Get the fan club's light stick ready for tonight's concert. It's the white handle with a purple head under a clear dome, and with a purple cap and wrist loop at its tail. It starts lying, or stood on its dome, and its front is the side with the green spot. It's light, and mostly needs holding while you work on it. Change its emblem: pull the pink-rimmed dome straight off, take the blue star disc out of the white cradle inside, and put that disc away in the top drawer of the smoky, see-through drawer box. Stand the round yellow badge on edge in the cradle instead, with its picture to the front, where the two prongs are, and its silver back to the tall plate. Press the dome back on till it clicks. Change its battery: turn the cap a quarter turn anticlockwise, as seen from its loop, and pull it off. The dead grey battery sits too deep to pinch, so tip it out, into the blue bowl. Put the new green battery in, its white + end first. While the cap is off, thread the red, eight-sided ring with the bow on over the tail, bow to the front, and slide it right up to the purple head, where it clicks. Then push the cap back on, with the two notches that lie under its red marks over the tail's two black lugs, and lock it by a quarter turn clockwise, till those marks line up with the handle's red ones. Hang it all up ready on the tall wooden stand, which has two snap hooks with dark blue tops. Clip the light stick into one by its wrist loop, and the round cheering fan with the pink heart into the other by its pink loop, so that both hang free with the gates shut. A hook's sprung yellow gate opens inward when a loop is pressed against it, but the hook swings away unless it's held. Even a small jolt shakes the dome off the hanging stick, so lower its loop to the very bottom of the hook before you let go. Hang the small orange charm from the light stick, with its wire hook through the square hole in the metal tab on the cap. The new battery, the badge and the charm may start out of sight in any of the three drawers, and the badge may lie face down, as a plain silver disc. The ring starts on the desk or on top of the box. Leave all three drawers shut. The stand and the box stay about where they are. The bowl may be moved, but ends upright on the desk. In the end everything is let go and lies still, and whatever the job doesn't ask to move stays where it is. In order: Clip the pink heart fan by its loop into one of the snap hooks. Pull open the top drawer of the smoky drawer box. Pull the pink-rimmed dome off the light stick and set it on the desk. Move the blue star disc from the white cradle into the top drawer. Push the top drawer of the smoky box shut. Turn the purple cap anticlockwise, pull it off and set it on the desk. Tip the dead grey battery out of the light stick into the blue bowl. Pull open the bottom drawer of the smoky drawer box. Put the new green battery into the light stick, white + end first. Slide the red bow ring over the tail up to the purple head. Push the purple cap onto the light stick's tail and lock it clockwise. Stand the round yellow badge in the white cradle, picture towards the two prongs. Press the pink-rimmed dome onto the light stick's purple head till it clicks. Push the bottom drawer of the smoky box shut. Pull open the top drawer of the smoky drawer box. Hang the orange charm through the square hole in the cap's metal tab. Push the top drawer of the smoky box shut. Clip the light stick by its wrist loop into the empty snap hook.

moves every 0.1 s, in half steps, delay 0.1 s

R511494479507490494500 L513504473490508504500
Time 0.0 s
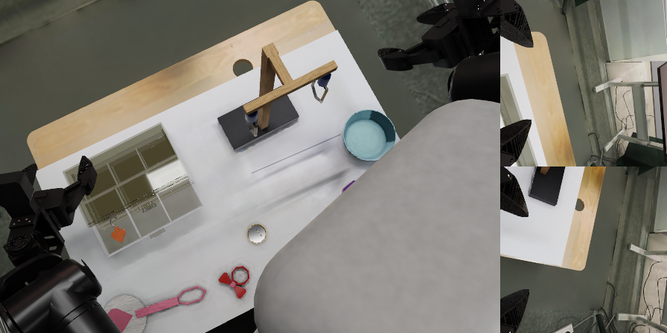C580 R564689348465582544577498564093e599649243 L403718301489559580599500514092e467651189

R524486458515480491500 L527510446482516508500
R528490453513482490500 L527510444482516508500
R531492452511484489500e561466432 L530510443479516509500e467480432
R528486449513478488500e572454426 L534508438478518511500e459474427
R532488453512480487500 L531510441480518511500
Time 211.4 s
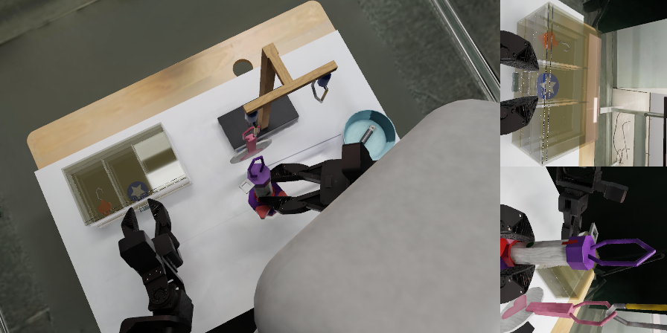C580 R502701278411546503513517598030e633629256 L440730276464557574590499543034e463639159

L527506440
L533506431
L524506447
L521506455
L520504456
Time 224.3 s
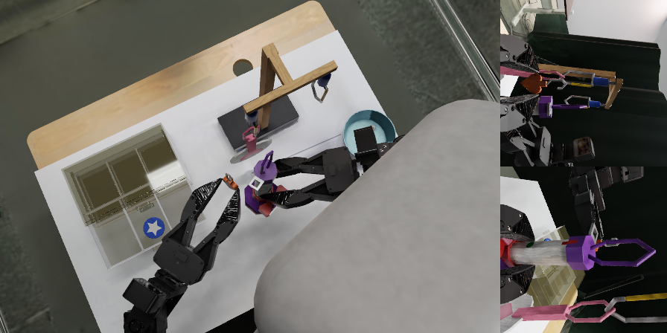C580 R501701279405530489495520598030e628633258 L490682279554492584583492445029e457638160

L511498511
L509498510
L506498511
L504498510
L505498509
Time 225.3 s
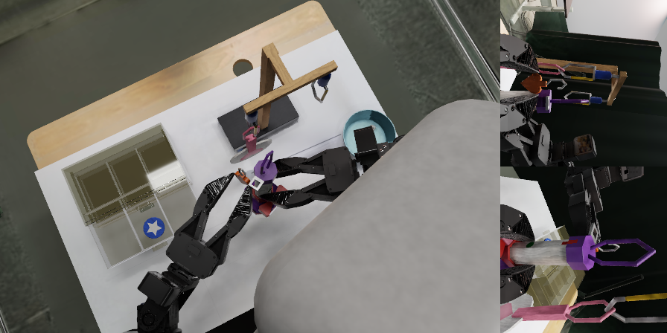C580 R501701279405530489495520598030e628633258 L494682282554492584583491445029e459640161

L496498505
L496498505
L496498505
L496498505
L497498503
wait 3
L502504494497492503490
L505506487493486506490
L509504484495492502490
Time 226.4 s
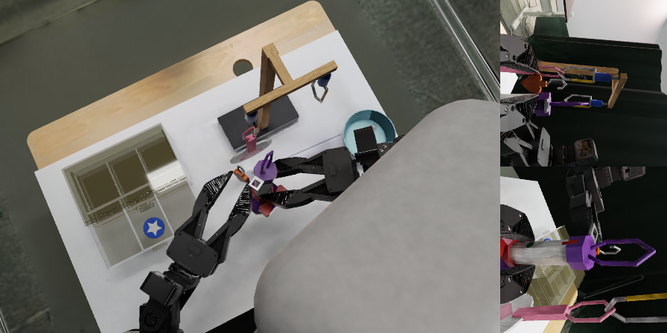C580 R501701279405530489495520598030e628633258 L495683281550495586586493450029e460639160

L507502488497494501490
L506502490497494501490
L510502487497494501490
L509502489
L510500491
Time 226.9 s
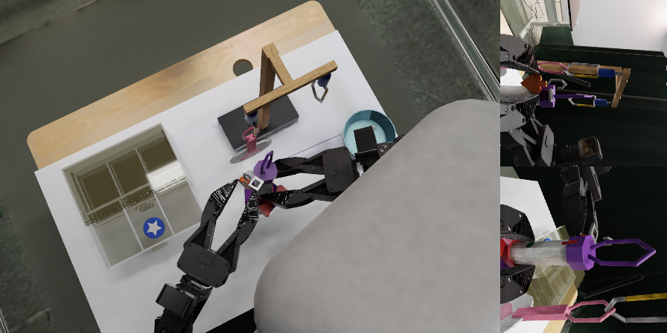C580 R501701279405530489495520598030e628633258 L497683278546497589588493454029e463637156

L510498491
L507498494
L503500497
hold
hold
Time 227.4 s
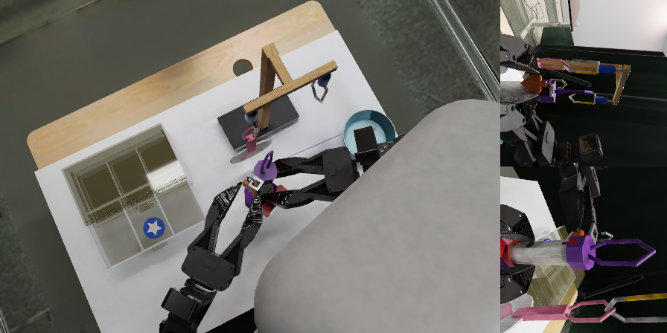C580 R501701279405530489495520598030e628633258 L498683278546497589588493454029e464637155

L503504497
L504510495
L504512495
L503512497
L502512496
L501512498
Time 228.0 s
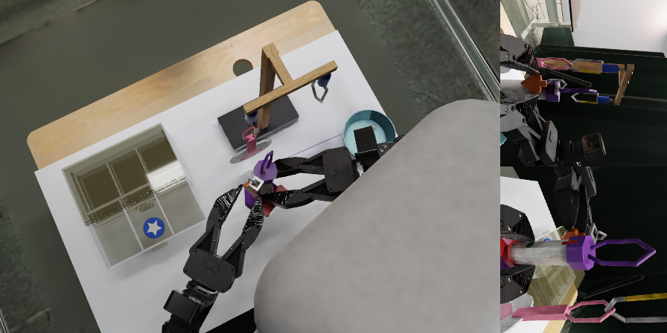C580 R501701279405530489495520598030e628633258 L498685277546497589589493454029e465637156

L503506499
hold
hold
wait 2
L500500500500502500515
L500500500500502500515
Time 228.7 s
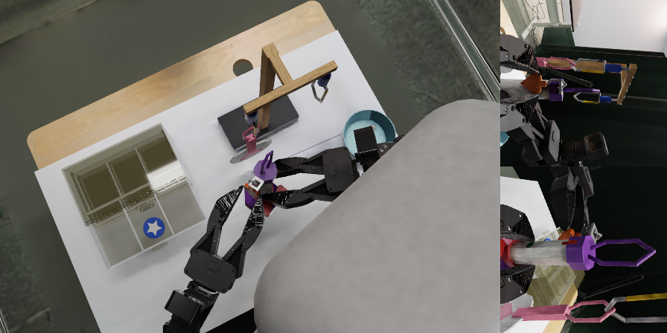C580 R501701279405530489495520598030e628633258 L499686277546497589588493454033e465638156

L497502501498500499513
L498502499498500499506
hold
hold
hold
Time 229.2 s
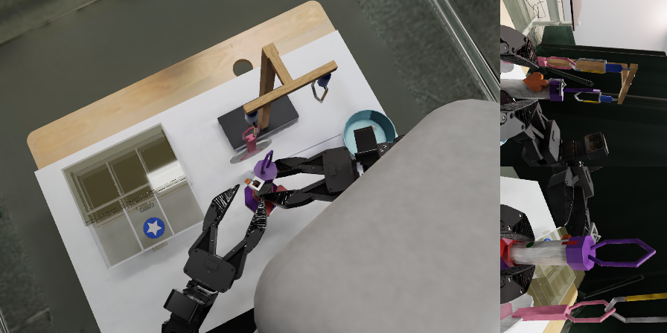C580 R501701279405530489495520598030e628633258 L498686277546497589588493453042e464637156

hold
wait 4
L489500480
L478502459
L471508449
L470512451497496501500
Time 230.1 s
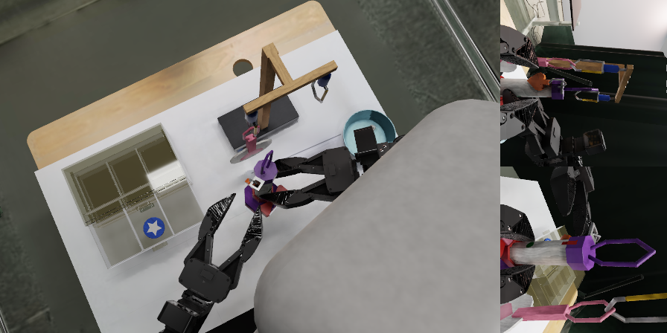C580 R501701279405530489495520598030e628633258 L495686270547497588588492453042e464635153

L462530461488484504500
L453550468479474504500
L469534481486482503500
L470532483487480501500
L457542482481472503500
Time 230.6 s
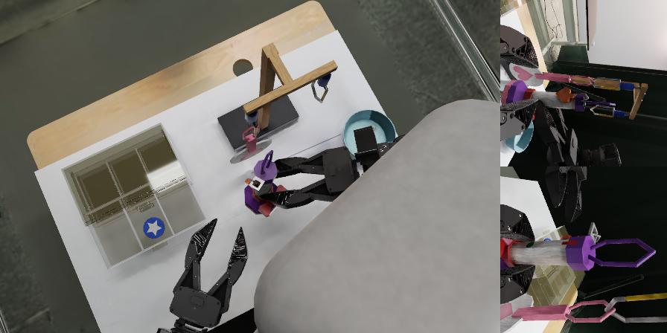C580 R501701279405530489495520598030e628633258 L486694264532508594595489469042e466630147

L471534481486482503500
L470530483487482501500
L456544482481474503500
L473534482486480503500
L470530483486480503474e532492490
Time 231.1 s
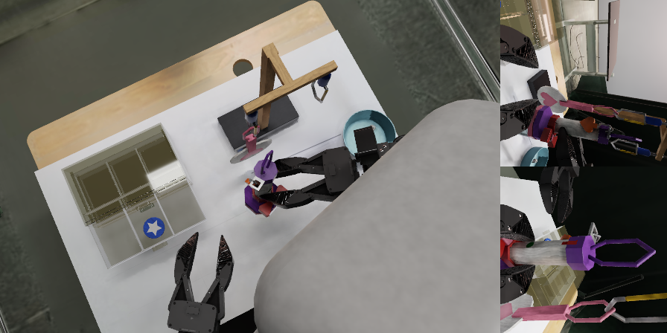C580 R501701279405530489495520598030e628633258 L478705259513523596599488489042e471627143

L456542480481474503474
L467532484487480501480
L467532484487480501492
L456542480481474503500
L470530483486482503500
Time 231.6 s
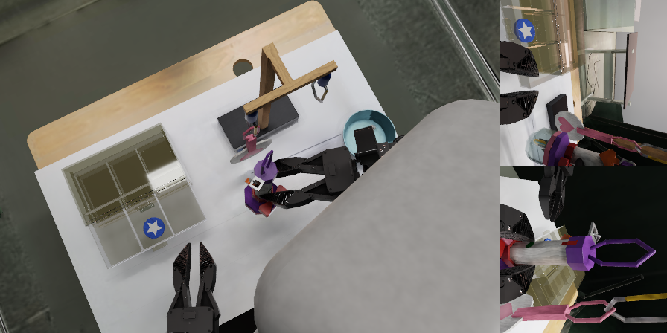C580 R501701279405530489495520598030e628633258 L469715254493538592599490512017e477626142

L469530485488480504500
L455544479481472503500e507504503
L470532483487480501500e493502501
L474528489488484502500
L461542484481476503500
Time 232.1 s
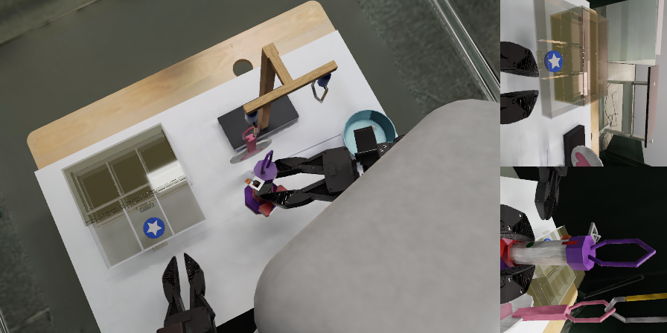C580 R501701279405530489495520598030e628633258 L461724249477550584595495530017e479626142

L472530490486482503500
L472516506492486503500
L464520509490484502500e483518515
L466510525495490502500e470520516
L479500541
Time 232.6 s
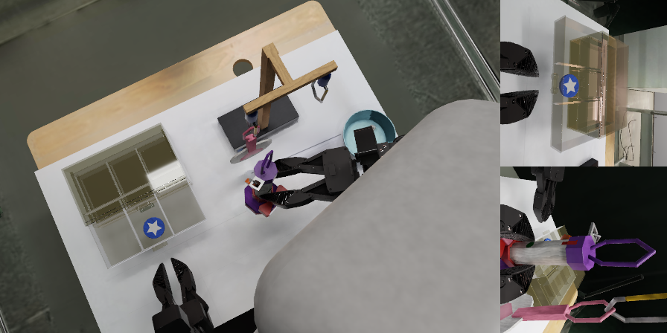C580 R501701279405530489495520598030e628633258 L453731248465558573590500543017e480629145

L477498551
L472496558
L466494566
L464492567e469528533
L473492549e470520525
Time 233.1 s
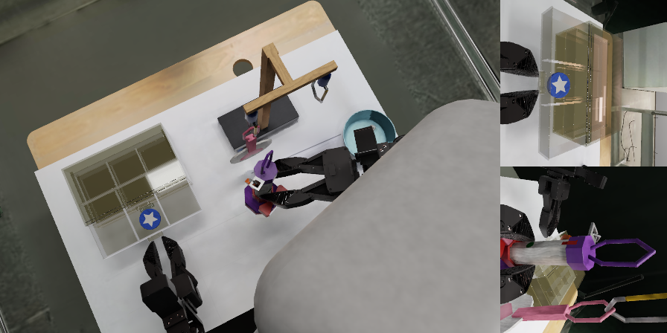C580 R501701279405530489495520598030e628633258 L447732261465559573590500543017e475634150

L479492541
L483496536
L480496537
L483494532
L485496526
